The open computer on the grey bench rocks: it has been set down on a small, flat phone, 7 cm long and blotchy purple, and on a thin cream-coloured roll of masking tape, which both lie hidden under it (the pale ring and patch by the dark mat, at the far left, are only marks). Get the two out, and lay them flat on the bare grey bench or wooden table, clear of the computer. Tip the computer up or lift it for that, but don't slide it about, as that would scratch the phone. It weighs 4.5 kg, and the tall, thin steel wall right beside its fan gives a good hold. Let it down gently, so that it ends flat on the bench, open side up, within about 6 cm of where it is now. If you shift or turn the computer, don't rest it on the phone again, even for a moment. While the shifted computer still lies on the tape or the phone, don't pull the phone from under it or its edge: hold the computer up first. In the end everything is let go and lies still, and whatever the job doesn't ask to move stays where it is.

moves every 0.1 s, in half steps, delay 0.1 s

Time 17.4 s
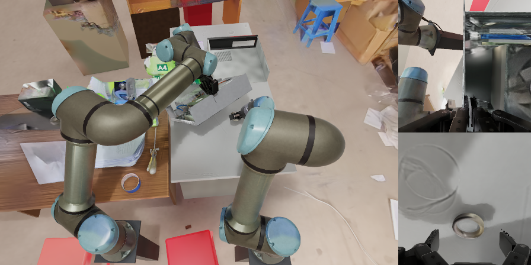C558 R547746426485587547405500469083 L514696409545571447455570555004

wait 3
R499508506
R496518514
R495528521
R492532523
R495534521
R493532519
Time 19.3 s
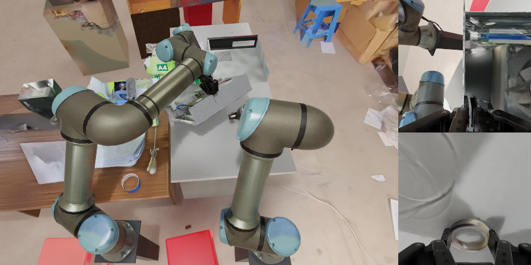C558 R545757432485587547405500469053 L514696409545571447455570555004

R500500500500500500460
hold
R502488498
R507476495
R517458484
R526452476
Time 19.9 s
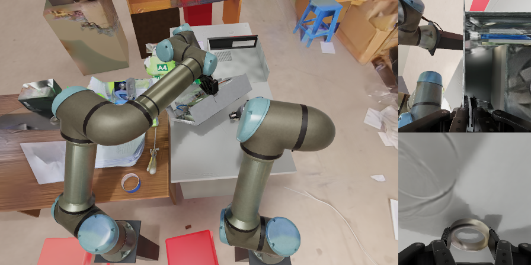C558 R545754432485587547405500469053 L514696409545571447455570555004

R545460457
R560472443
R574488427
R577492425
R581498422
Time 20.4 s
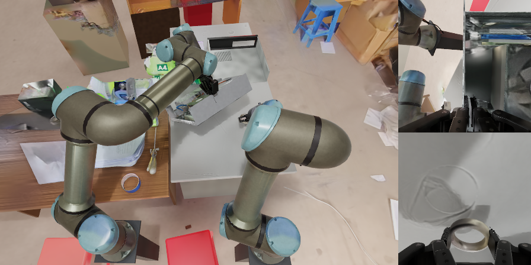C558 R557748420485587547405500469053 L514696409545571447455570555004

R579498421
R581500422
R579502423
R567516436
R553532446
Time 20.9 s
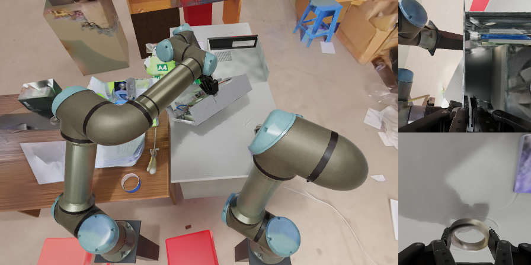C558 R575748403485587547405500469053 L514696409545571447455570555004

R534542467
R522542477
R509530491
R505518495
R502506498
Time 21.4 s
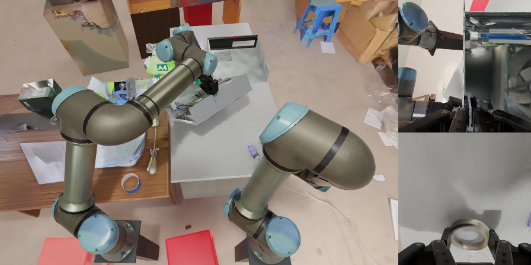C558 R581756397485587547405500469053 L514696409545571447455570555004

hold
hold
hold
hold
R500500500500500500524
R500500500500500500524
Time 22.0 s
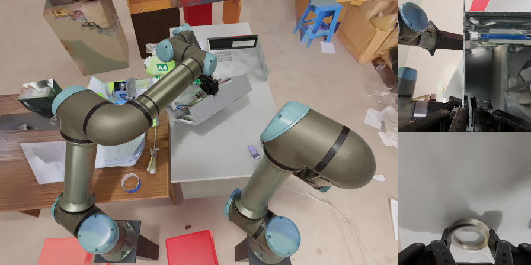C558 R582756396485587547405500469053 L514696409545571447455570555004

R500500500500500500524 L503508496502500502495
R500500500500500500517 L507512491503500505496
R500486500500500500505 L515522482509500507495
R500474500 L520522477511500508495
R500450500 L525532470516500513495
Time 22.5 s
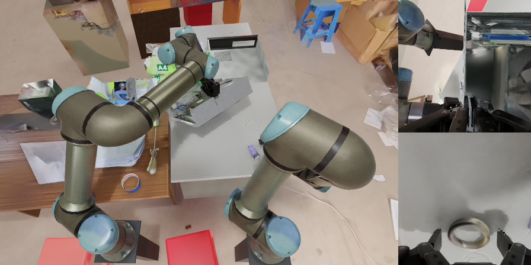C558 R582756396484587547405500469077 L515698408544573448453568556004

R502438500 L527536468516500515495
R509418493 L532548463520500517495
R519412485 L534552461522500518495
R536412467 L535562459525500520495
R548422455 L535568459527500520495
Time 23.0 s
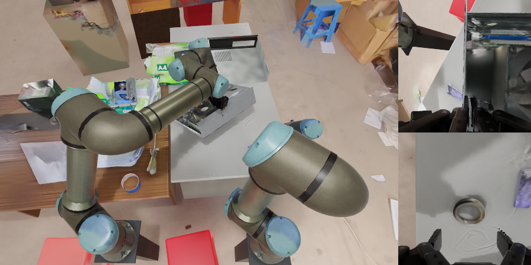C558 R583740394484587547405500469077 L522710400533586460445552566004

R557430444 L533572461527500520495
R560434443 L532574465527500520495
R558438442 L527574468525500520495
R557442444 L527576472525500520495
R548450453 L522570477523500520495
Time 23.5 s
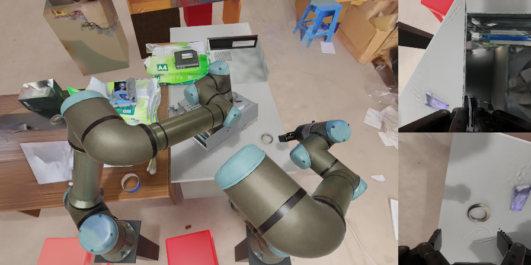C558 R595726383484587547405500469077 L528725392519595477439530573004

R543456460 L519566481522500518495
R529468472 L512558486518502515495
R524474477 L510552487516502513495
R512486490 L507542493513500510495
R507492495 L507534495511500508495
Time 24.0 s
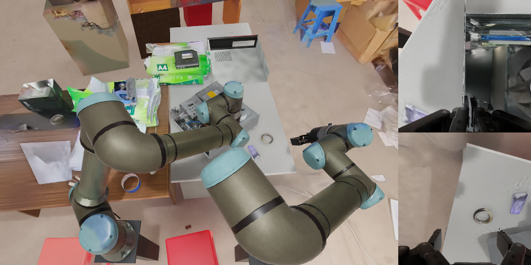C558 R603717374484587547405500469077 L532741388505600493437508577004

L505522497507500505495
L504514499506500503495
L502506500
hold
hold
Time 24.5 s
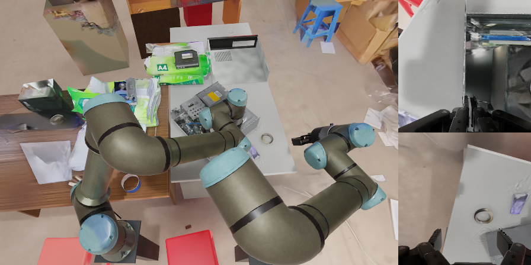C558 R604716374484587547405500469077 L532745387502600498436503577004

hold
L502502500
L502504500
hold
L500504500502500502495
L500504500
L500504500
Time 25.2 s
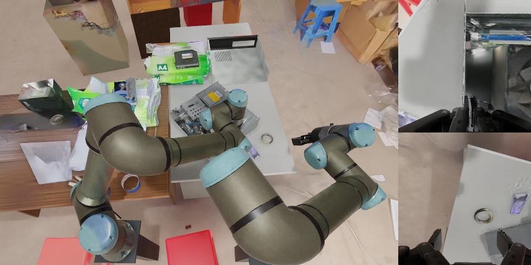C558 R604716374485587547405500469077 L533746387502600498436503577004

L500504498
L500504498
L500504498502500502495
L500504498
L500500500500500500495
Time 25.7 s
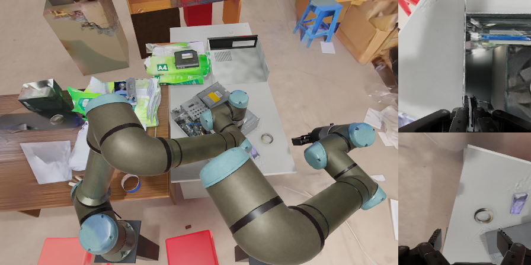C558 R604716374485587547405500469077 L533746387501600499436501577004

L500500500500500500495
hold
hold
L500500500500500500523
L500500500500500500523
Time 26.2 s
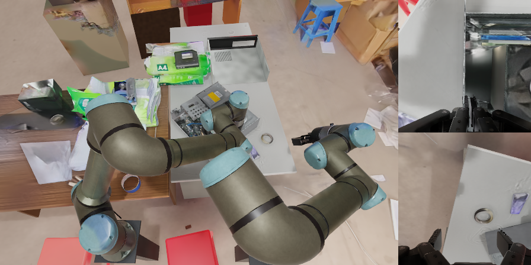C558 R604716374485587547405500469077 L533746387501600500436500577004

L500500500500500500523
L498500500500500500513
L498484500
L498468500
L498442500
